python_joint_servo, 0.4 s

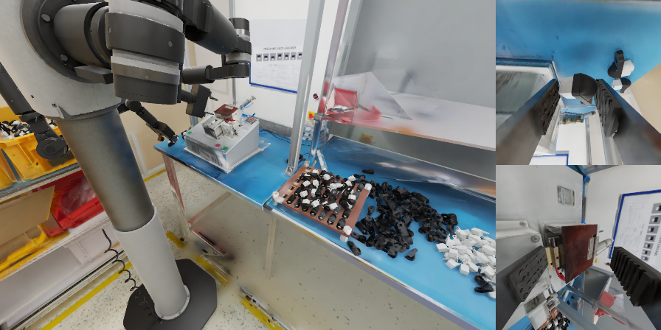R joints -18 108 -11 -77 15 94 13, 544 18 267, 87 -4 -49, 49 -3 87, 68. L joints 90 108 -73 -104 -155 -76 -11, 406 227 75, 54 0 -84, 1 100 0, 37. Camera -212 -737 629, 67 47 -57, 58 -82 0
right.servo_j([-0.309, 1.878, -0.198, -1.345, 0.269, 1.648, 0.232])
right.gripper.move(0.068)
left.servo_j([1.573, 1.888, -1.268, -1.814, -2.705, -1.332, -0.198])
left.gripper.move(0.037)

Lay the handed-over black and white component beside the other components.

right.servo_j([-0.333, 1.915, -0.197, -1.283, 0.245, 1.656, 0.231])
right.gripper.move(0.070)
left.servo_j([1.572, 1.859, -1.254, -1.792, -2.722, -1.328, -0.302])
left.gripper.move(0.000)
